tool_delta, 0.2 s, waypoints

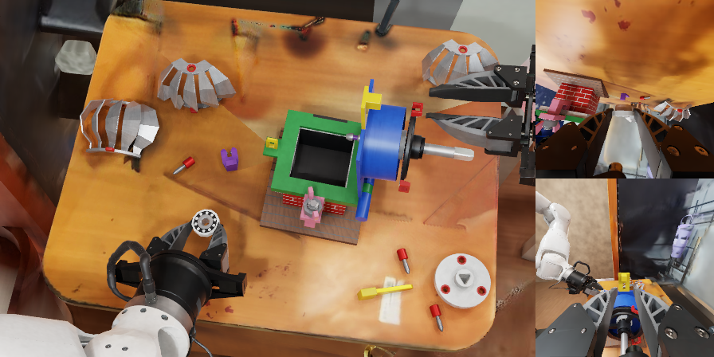R 177 667 357, -96 21 20, 20 0 98, 27. L -77 853 296, 20 54 82, -98 15 14, 32. Camera 924, 0 92 39, 100 0 0

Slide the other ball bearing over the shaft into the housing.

R496501493500494500501 L487493497503502492490
